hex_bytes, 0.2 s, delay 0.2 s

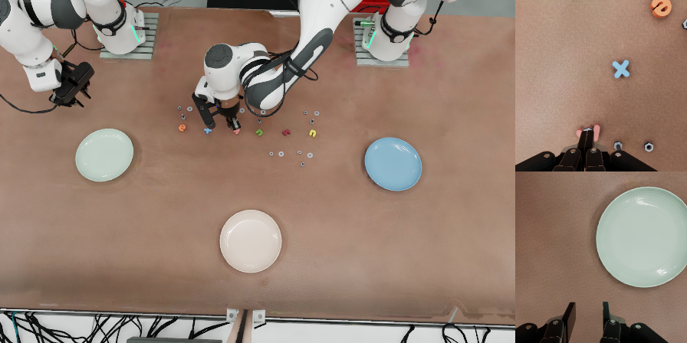R -545 859 520, 1 100 0, -49 0 -87, 32. L -85 969 493, -1 100 -1, -44 1 90, 4. Camera 1033, 1 95 31, 100 -1 0

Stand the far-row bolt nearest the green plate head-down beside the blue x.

800800800800800800A4289B91681E800800800FF9
